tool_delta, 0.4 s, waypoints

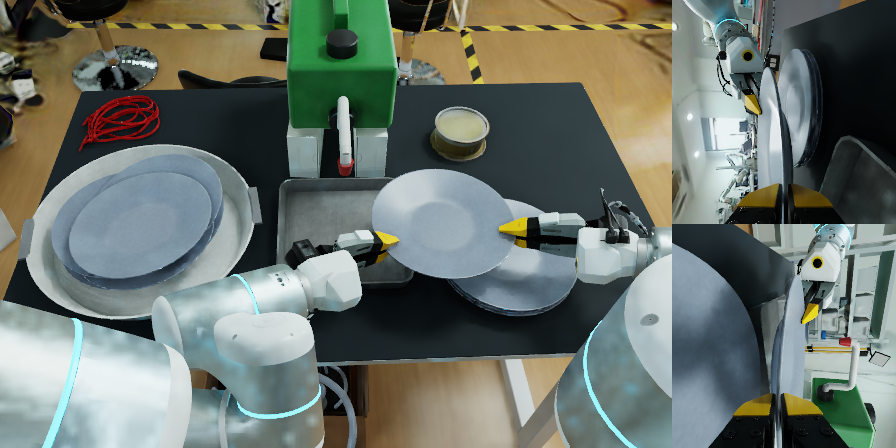R 296 748 592, -93 26 24, -25 -96 8, 3. L 101 747 566, 84 26 49, -21 97 -14, 3. Camera 845, 1 78 63, 100 -1 0

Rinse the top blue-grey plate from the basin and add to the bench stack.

R498488477502499499497 L517505521501501501497
